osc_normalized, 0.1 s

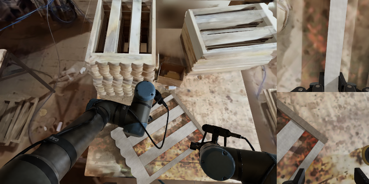R 262 -65 136, 22 -35 -91, -30 -91 28, 80. L 430 218 17, 0 0 -100, -78 -63 0, 24. Camera 190 222 835, 41 2 -91, 4 -100 -1

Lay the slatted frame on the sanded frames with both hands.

[-0.029, 0.079, -0.039, -0.024, -0.074, -0.095, -0.83, 0.000, 0.000, 0.000, 0.000, 0.000, 0.000, 1.00]
